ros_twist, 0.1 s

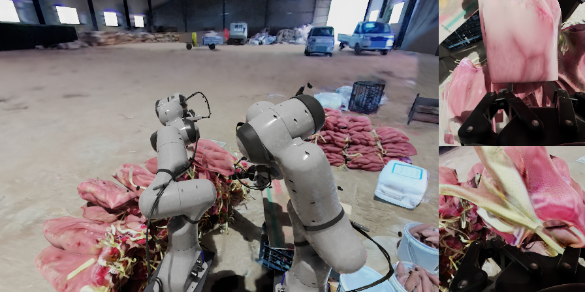R 420 121 220, 34 79 -51, 81 -52 -27, 89. L 613 441 253, -36 -41 -84, -76 65 1, 62. Camera -520 -73 883, 86 25 -45, 28 -96 0

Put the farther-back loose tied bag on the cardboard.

right_twist: {linear: {x: 0.036, y: -0.118, z: -0.005}, angular: {x: -0.03, y: -0.01, z: 0.08}}
right_gripper: {position: 0.089}
left_twist: {linear: {x: -0.002, y: -0.161, z: 0.026}, angular: {x: -0.02, y: 0.01, z: 0.04}}
left_gripper: {position: 0.062}
